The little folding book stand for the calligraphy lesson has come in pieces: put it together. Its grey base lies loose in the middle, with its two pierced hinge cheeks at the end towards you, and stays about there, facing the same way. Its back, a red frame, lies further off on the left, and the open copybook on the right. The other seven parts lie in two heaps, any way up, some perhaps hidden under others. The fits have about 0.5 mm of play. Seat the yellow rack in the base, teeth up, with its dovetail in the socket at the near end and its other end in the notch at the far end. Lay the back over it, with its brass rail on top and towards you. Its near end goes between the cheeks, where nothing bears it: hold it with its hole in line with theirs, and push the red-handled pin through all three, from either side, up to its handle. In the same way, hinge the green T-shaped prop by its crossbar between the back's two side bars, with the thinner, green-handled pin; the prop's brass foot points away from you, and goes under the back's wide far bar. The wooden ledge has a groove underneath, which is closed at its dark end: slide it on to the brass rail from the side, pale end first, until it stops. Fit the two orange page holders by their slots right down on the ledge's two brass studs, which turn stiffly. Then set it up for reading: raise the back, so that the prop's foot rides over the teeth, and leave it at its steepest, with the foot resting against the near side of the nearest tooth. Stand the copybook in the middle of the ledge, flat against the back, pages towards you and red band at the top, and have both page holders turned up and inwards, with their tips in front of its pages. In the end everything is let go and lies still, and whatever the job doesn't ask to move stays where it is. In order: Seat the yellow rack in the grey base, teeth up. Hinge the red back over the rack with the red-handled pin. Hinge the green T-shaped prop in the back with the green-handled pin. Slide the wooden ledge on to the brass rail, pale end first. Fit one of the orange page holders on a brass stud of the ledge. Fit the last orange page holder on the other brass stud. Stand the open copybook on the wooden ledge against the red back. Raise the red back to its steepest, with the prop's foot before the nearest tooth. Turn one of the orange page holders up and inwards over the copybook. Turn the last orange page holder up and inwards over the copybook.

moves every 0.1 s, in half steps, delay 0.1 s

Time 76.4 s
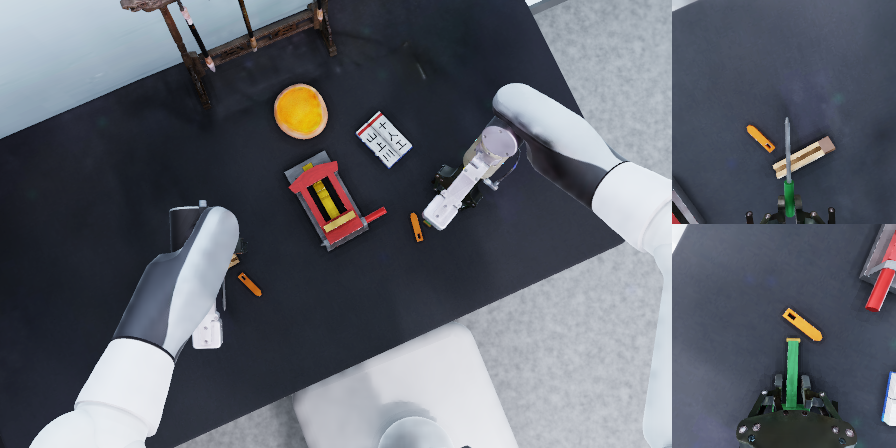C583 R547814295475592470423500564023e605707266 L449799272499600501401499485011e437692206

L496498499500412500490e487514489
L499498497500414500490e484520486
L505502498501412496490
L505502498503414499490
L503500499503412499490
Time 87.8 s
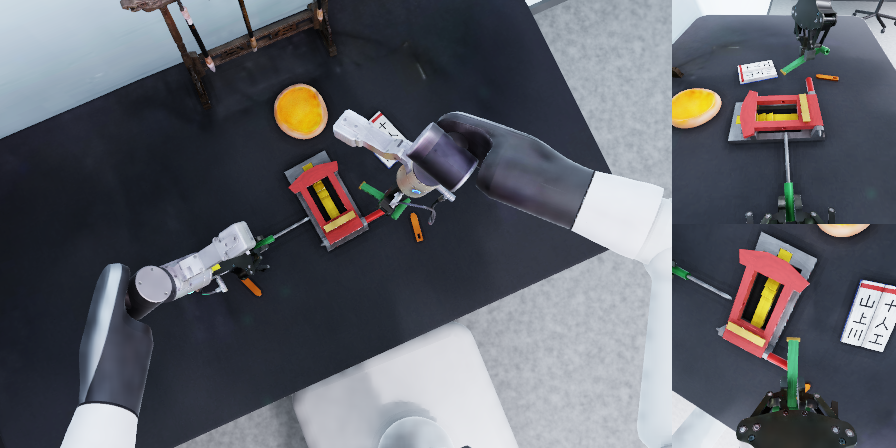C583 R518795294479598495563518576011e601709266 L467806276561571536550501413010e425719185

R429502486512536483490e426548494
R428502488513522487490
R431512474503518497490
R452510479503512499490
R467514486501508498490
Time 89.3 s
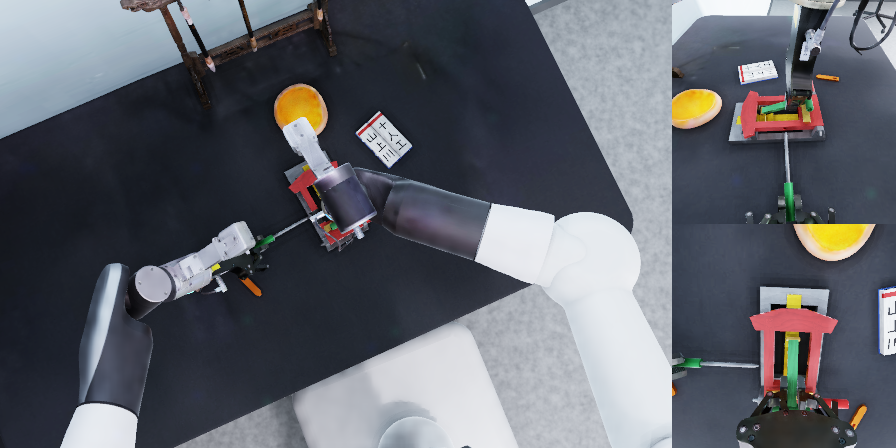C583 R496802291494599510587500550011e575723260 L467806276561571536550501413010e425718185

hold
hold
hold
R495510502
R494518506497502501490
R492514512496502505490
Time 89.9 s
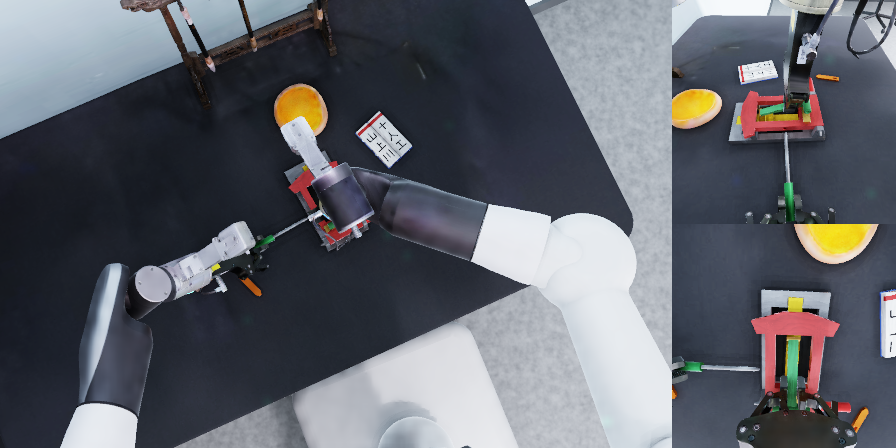C583 R495803292493599510587501550011e574724260 L467806276561571536550501413010e425718185

R487508519498500506490
R487506521497500509490
R486504516496500511490e502518494
R492504518499502510490e506520494
R490510509499502510490
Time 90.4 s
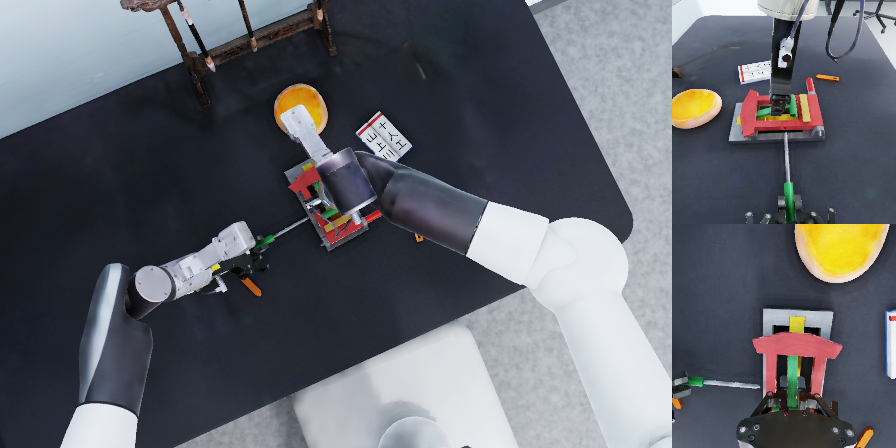C583 R492805296486599508586508550011e572725259 L467806276561571536550501413010e425718185

R497506508
R502504507503502503490
R501504509
R500506506504500501490
R502504507
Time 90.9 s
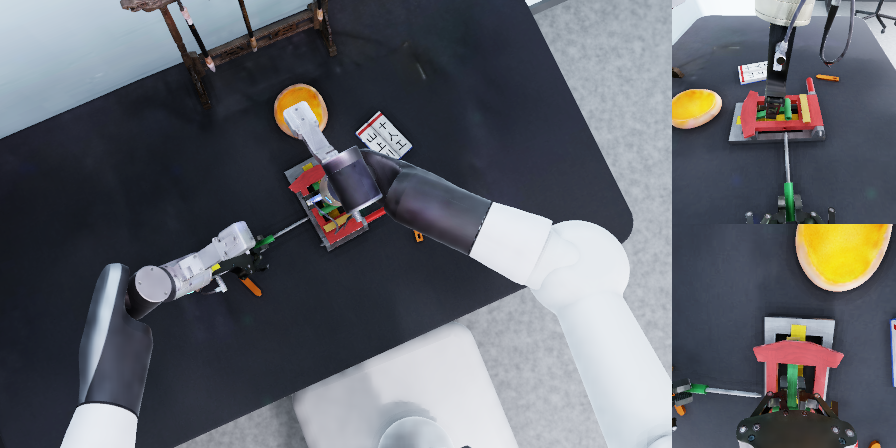C583 R491806298482598510586511549011e573727258 L467806276561571536550501413010e425718185

R501504503508500496490
R502504505512500496490
R498506499514500496490
R500506500515500499490
R500508500517500500490
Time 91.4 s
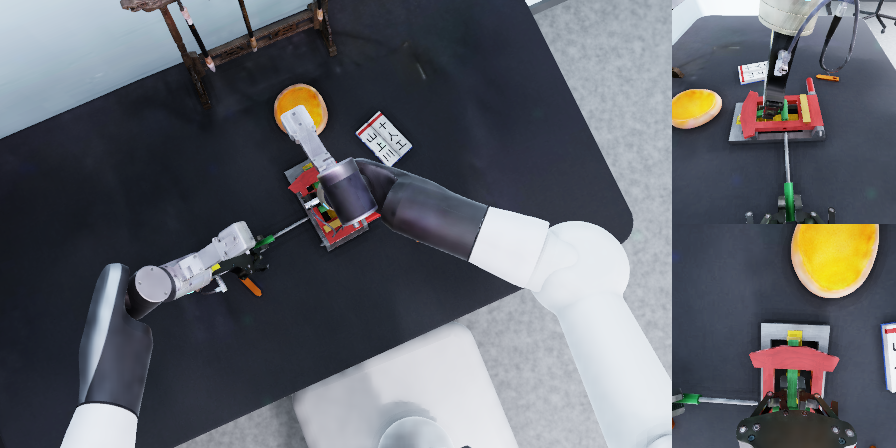C583 R491807300484597519587504549011e574728258 L467806276561571536550501413010e425718185

R501508498516500501490
R501506496510500501490
R503504497
hold
hold
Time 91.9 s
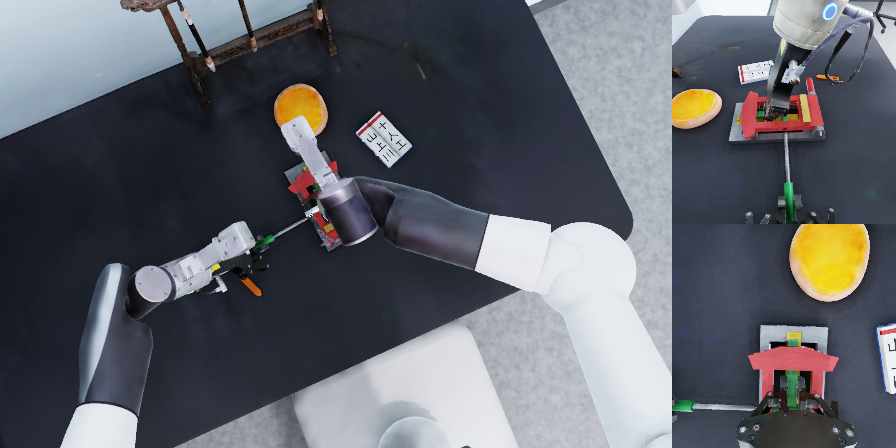C583 R491808300484595528587500549011e576730258 L467806276561571536550501413010e425718185

hold
L504500501
L507498504499500502491
L511498506
L516498508
L514498507
L516498508
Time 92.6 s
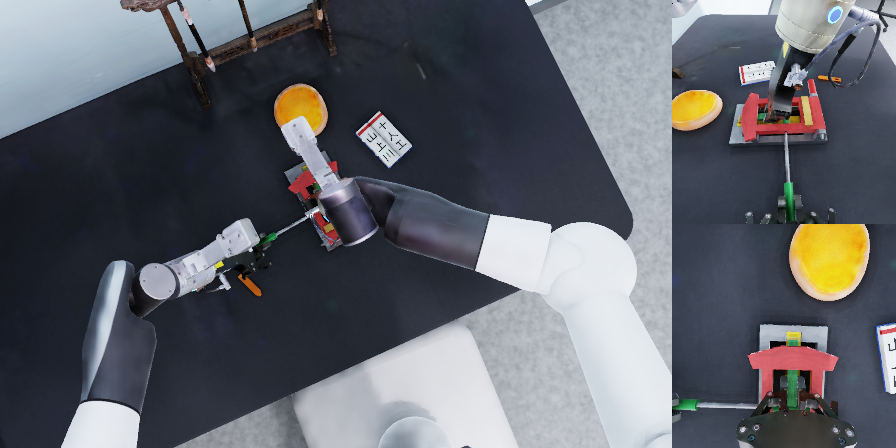C583 R491808300484595528587500549011e576730258 L468806277560571536550501414010e425718185

L516498508
L518498508
Re499488504 L518496508
Re498488506 L520496509
R497494503 L513496506
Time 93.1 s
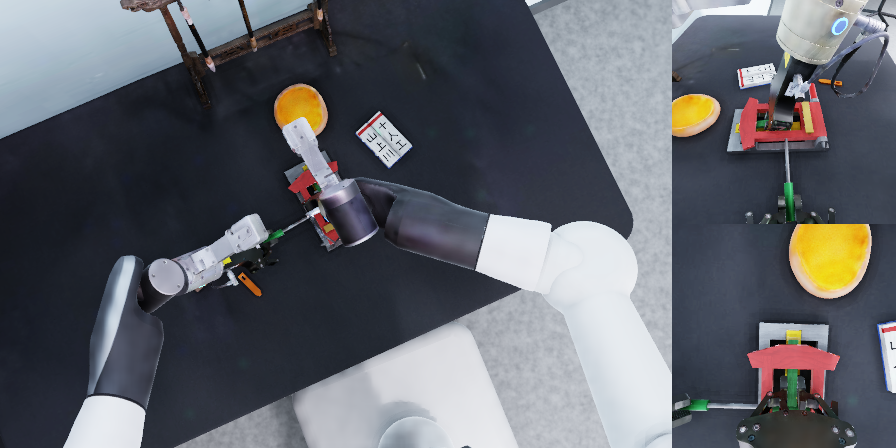C583 R491808299484595528587500549011e577729258 L471806278560572536550501414010e426719187

R496496501 L514496507
R496496501 L520496509
R496498499 L518496508
R495498496 L517494506
R493498496 L518494504
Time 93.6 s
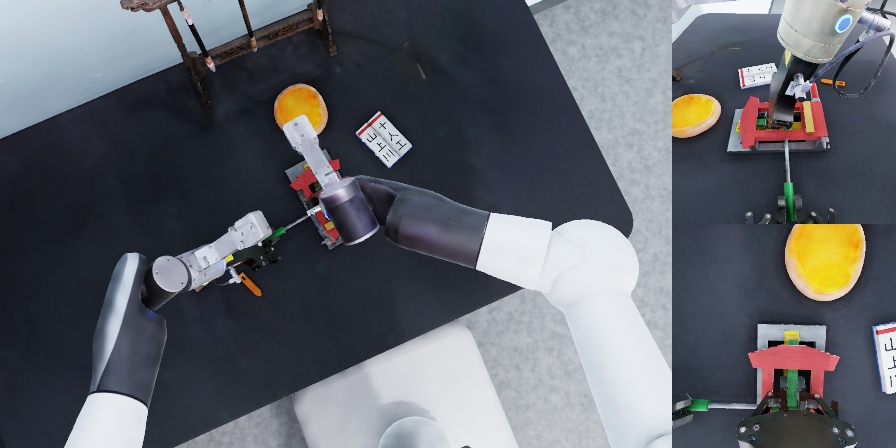C583 R492808300485595529587499549011e576728259 L471806279559572536551501414010e427719188

R493498496 L516494503
R495498496 L516494503
R495498496 L516494503
R495500496 L516494503
R496500494 L516494503
R496500494 L516494503
R495500496 L518494504
R495500496 L518494504
R496500494 L516494503
R496500494 L516494503
R496500494 L516494503
R496498494 L518490504
R496496494 L518488504
R496498494 L517490506
R496502492 L514492507
R496504494 L515494505
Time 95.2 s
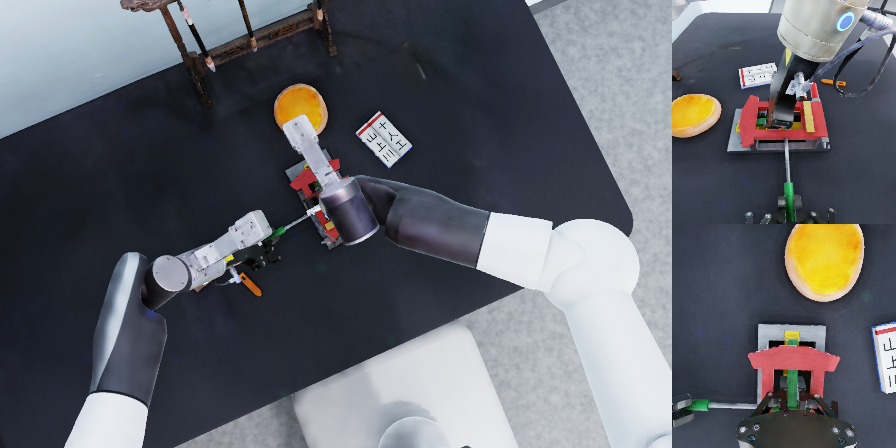C583 R492808300484594529587499549011e577728259 L471806279559572536551501414010e427719188

R495506496 L518496504
R495504496 L518494502
R494500498 L520492498
R496500494 L519492500
R496500492 L518494504
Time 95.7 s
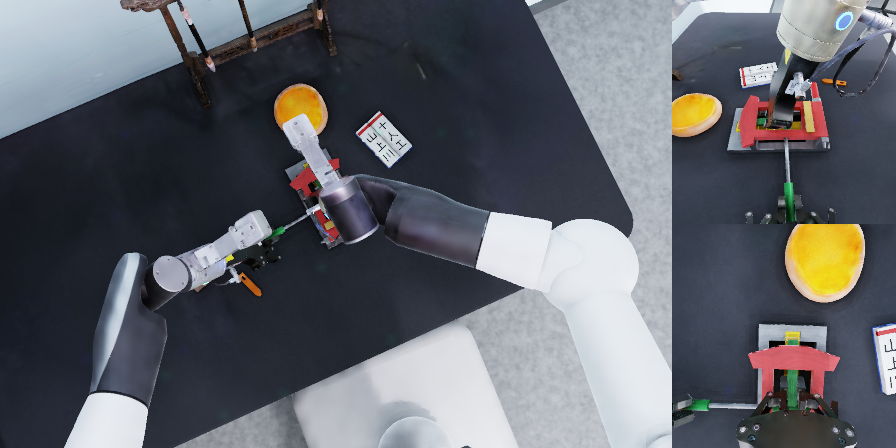C583 R492808301484595528587500549011e576728259 L471806280559572536551501414010e427719188

R498500493 L518494504
R498502493 L518494504
R496502494 L518494502
R496502494 L518494502
R496502492 L518494502
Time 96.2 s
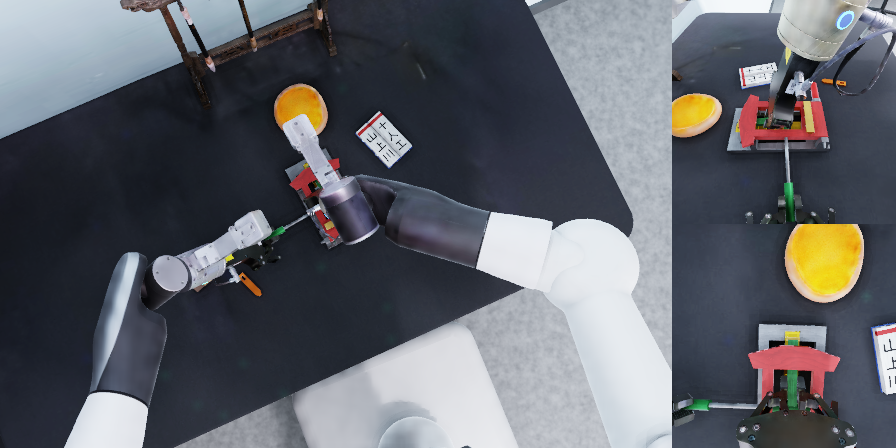C583 R492808301484594529587500549011e577728259 L471806280559572536551501414010e427719188

R496502492 L518494502
R496502494 L518494502
R496502494 L518494502
R496502494 L518492502
R496502494 L518492502
R496502494 L518494502
R496500494 L518494502
R496500494 L518494502
R496500494 L518490502
R496496494 L518486502
R497500490 L517488506
R499502491 L516492508
R498506493 L517496506
R496508494 L518498502
R495506496 L519494500
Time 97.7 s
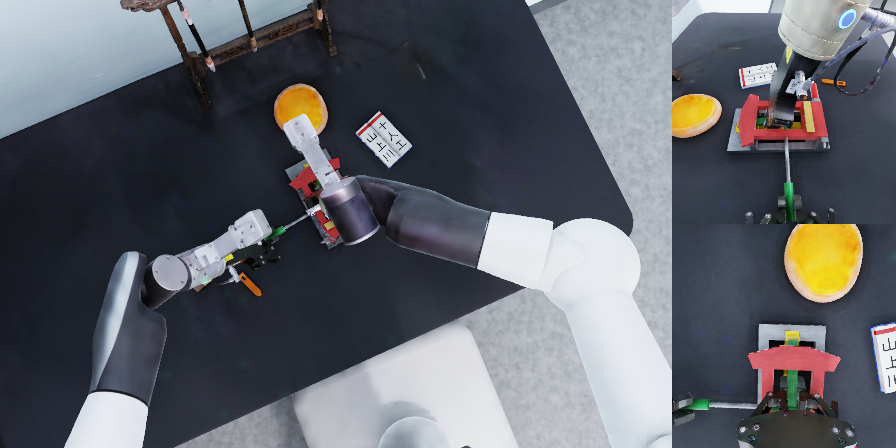C583 R492807301484594529587500549011e577728259 L471806280559572536551501414010e427719188

R494502498 L520490498
R495500496 L519490500
R498500495 L518492504
R498500495 L518492504
R498500495 L518492504
